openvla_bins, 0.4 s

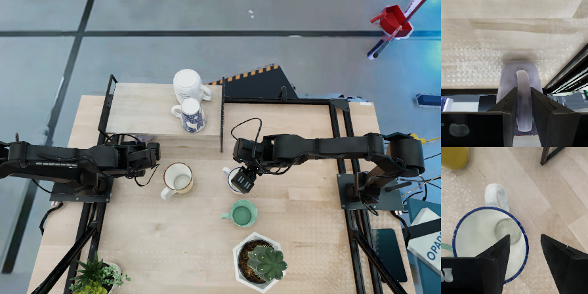R 90 79 824, -29 29 91, 61 -68 41, 34. L -298 -16 892, 1 -41 91, -100 -2 0, 12. Camera 899, -1 -36 -93

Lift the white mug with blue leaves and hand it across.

127 129 132 128 128 128 108 127 127 134 128 126 127 0
